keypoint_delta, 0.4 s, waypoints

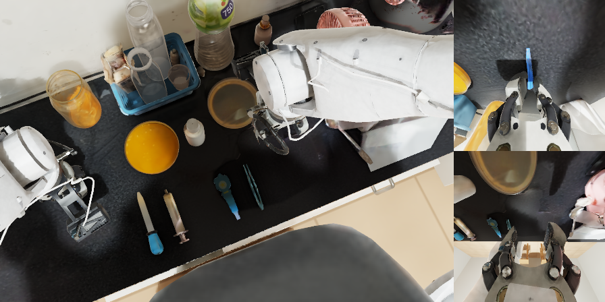R 97 801 250, 0 100 0, 93 -1 38, 60. L -312 874 143, 0 100 0, -81 0 -58, 10. Camera 887, 0 97 25, 100 0 0

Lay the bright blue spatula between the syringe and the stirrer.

R501500501494500496502501500 L534462497508500508492500495
